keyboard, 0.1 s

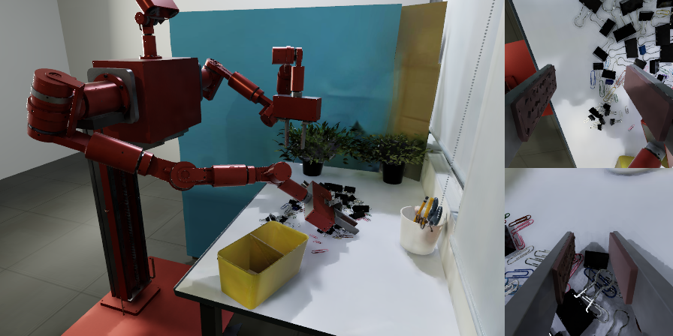R 310 526 914, 84 55 -3, -13 14 -98, 27. L 152 334 1165, 0 100 -1, 85 0 -53, 54. Camera 544, 0 34 94, 100 0 0

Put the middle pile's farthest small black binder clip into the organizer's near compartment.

R> a1 x7 L> x1
